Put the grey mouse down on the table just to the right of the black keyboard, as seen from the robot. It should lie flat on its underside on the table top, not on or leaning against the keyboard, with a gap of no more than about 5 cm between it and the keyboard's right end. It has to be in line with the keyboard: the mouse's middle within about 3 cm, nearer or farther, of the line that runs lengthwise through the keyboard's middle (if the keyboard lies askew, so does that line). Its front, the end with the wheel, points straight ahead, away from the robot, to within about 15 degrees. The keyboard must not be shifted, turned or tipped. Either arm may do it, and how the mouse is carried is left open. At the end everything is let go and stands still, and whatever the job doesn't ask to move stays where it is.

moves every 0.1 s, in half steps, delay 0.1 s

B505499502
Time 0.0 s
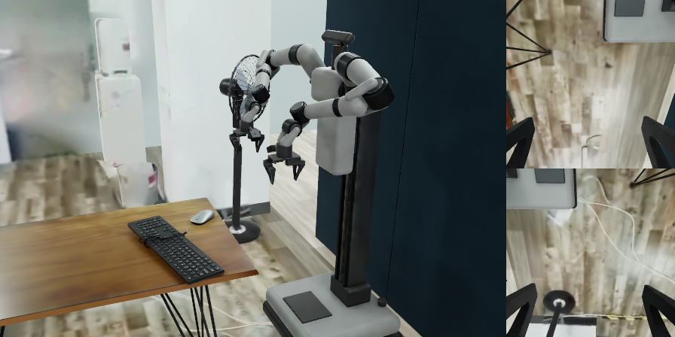C520 R496659741501600500407500462089e522572812 L530659660501600501592499538089e599572627

R496496500 B509497501
R496496500 B514496500
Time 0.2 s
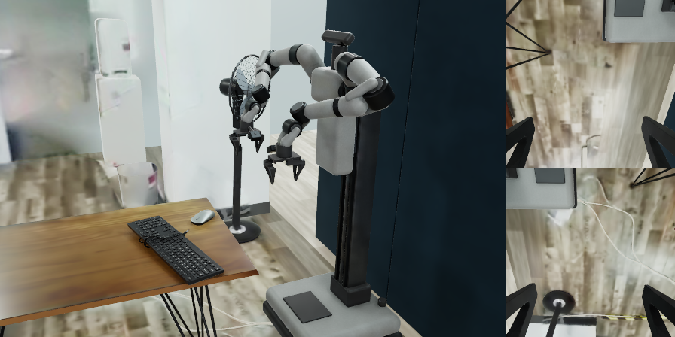C520 R496659741501600500408500462089e522572812 L530659659501600501592499538089e598572627

R496498498 B517495500
R496498500 B518495500
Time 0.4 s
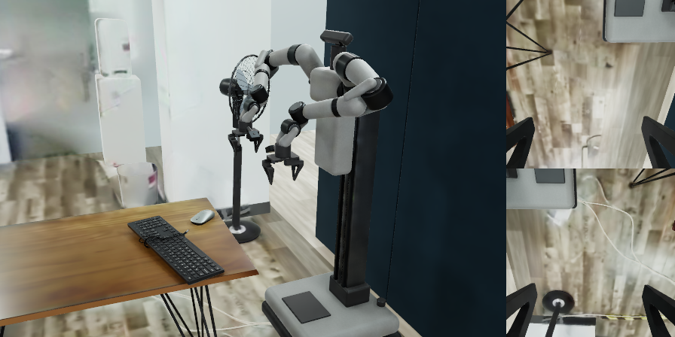C520 R494659740501600500408500462089e520572812 L528659659501600501592499538089e597572626

R496498500 B519495500
B519495500
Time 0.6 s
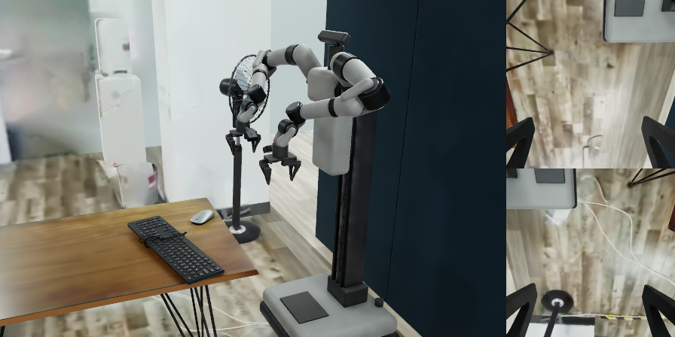C520 R492659740501600500408500462089e518572811 L526659659501600501592499538089e595572626

B519494500
B519494500
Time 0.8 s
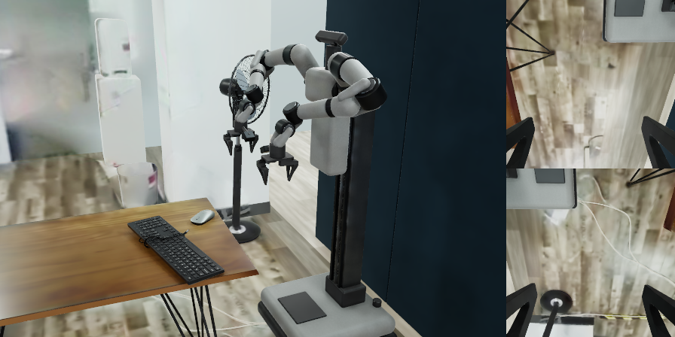C520 R489659740501600500408500462089e515572811 L523659658501600501592499538089e592572626

B519494500
B518494500
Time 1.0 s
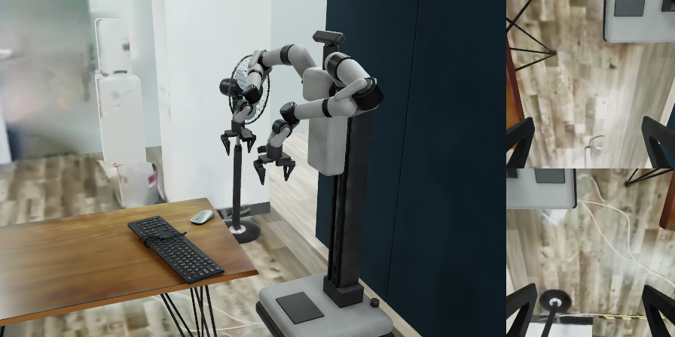C520 R486659739501600500408500462089e513572810 L520659658501600501592499538089e589572625

B518495500
B518495500
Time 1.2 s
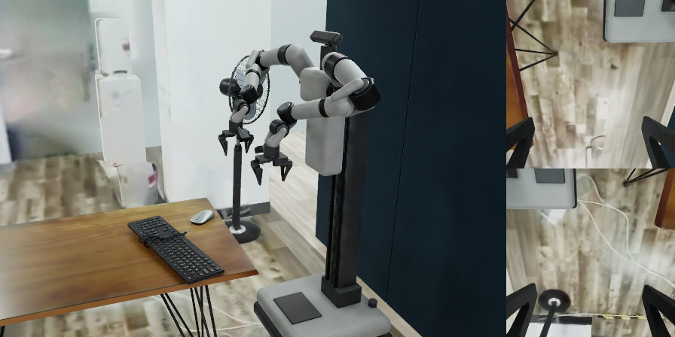C520 R484659739501600500408500462089e510572810 L518659658501600501592499538089e587572625

B518495500
B519495500
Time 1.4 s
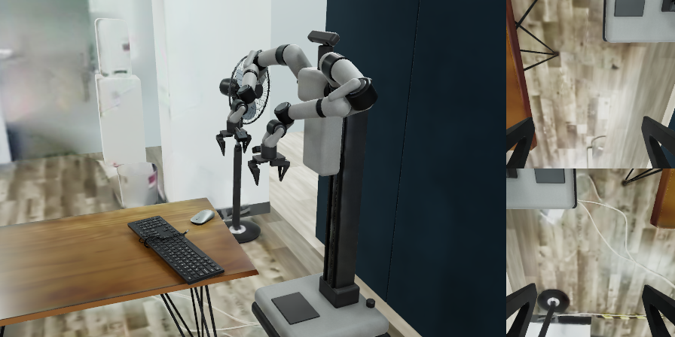C520 R482659739501600500408500462089e508572810 L516659657501600501592499538089e585572625

B519494500
B519494500
